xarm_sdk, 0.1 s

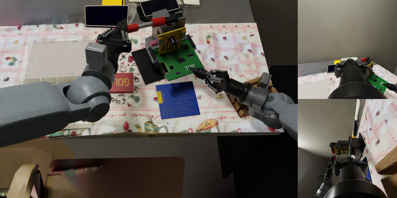R 635 -164 82, 54 84 1, 0 1 -100, 4. L 705 38 249, 94 -30 -17, -30 -95 1, 3. Camera 111 13 876, 47 -3 -88, -7 -100 0
right.set_servo_cartesian([635.1, -163.7, 82.4, -89.3, 0.5, -32.4])
right.set_gripper_position(33)
left.set_servo_cartesian([705.0, 38.3, 248.7, 177.3, -80.0, -14.8])
left.set_gripper_position(21)

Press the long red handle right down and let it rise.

right.set_servo_cartesian([635.1, -163.7, 82.4, -89.4, 0.4, -32.4])
right.set_gripper_position(0)
left.set_servo_cartesian([705.6, 38.4, 222.6, 177.9, -80.0, -15.4])
left.set_gripper_position(25)
